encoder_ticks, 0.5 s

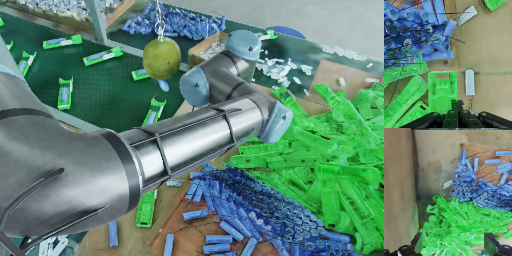R joints 46 -128 110 -94 -71 -42, 369 -288 417, 48 -2 -88, -2 100 -3, 87. L joints 71 -60 83 -113 -86 -8, 683 150 101, 1 7 -100, 20 98 7, 2. Camera 160 -10 773, 57 28 -77, 45 -89 0
2567,594,3298,974,1237,1569,87,2850,1370,2992,768,1069,1962,2

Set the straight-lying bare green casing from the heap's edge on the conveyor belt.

2567,594,3298,974,1237,1569,87,2849,1362,2982,783,1074,1960,0
